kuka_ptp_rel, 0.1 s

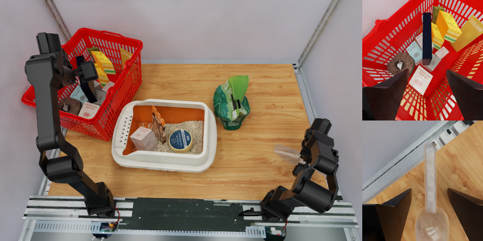R joints -32 80 39 -37 20 91, 180 -490 34, 0 -41 -91, -82 53 -23, 55. L joints 13 93 111 -73 -4 -6, 376 403 311, 54 20 -82, 34 -94 0, 58. Camera -158 2 945, 50 3 -86, 2 -100 -2

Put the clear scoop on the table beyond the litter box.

R: PTP_REL {A1 -0.18, A2 0.29, A3 -0.44, A4 0.98, A5 -0.25, A6 -0.11}
R: GRIP(42.1)
L: GRIP(58.3)
